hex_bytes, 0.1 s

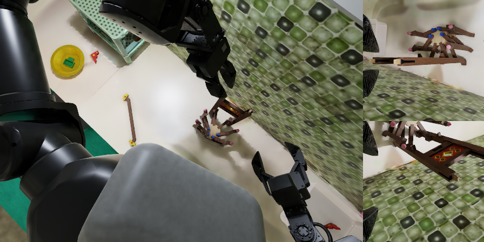R 273 588 10, 6 66 74, 82 -46 34, 76. L 124 502 163, 48 83 -28, 55 -3 84, 24. Camera 851, 0 99 15, 100 0 0

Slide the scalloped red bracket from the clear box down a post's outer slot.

6A684A7FB7D87598C75947C77F77A47D87BF7FCBAD
